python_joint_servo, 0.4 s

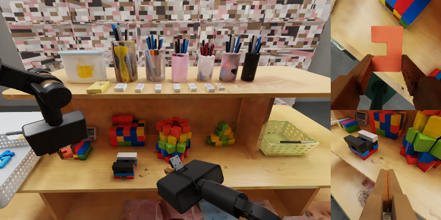R joints 145 -107 30 112 -2 -94 -144, 475 1 95, 71 52 -47, 59 -81 0, 0. L joints -80 86 71 -107 -148 49 -79, 526 339 116, 21 18 -96, 67 -75 0, 27. Base. Camera 133 -3 482, 89 3 -46, 3 -100 -1
right.servo_j([2.537, -1.866, 0.516, 1.963, -0.037, -1.645, -2.522])
right.gripper.move(0.000)
left.servo_j([-1.390, 1.507, 1.231, -1.863, -2.578, 0.862, -1.370])
left.gripper.move(0.027)
base.move(0.000, 0.000, 0.000)

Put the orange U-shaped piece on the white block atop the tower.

left.servo_j([-1.298, 1.623, 1.005, -1.723, -2.559, 0.944, -1.454])
left.gripper.move(0.022)
base.move(0.000, 0.000, -0.001)
